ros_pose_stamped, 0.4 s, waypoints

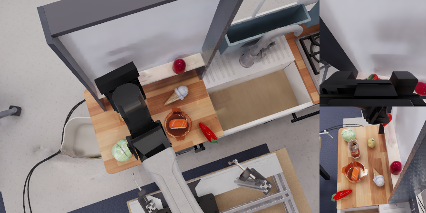R 387 71 187, 86 15 -49, 18 -98 1, 34. Camera 154 41 966, 19 -7 -98, -29 -96 1
pose: {position: {x: 0.3870, y: 0.0706, z: 0.1870}, orientation: {x: -0.861, y: -0.080, z: -0.501, w: 0.042}}
gripper: {position: 0.0343}

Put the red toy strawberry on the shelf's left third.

pose: {position: {x: 0.3861, y: 0.0725, z: 0.1846}, orientation: {x: -0.862, y: -0.081, z: -0.498, w: 0.044}}
gripper: {position: 0.0000}
